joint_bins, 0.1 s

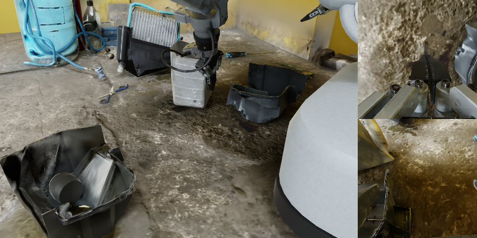R joints -129 58 68 112 39 -7 -25, 260 -460 287, 79 13 -61, 15 -99 -2, 101. L joints 13 -56 63 -98 -130 16 -51, 340 -8 145, 5 -30 -95, -3 -95 30, 2. Camera -142 735 527, 55 -68 -48, -77 -64 0

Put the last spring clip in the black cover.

128 128 128 128 128 128 128 255 130 126 128 126 130 125 132 0
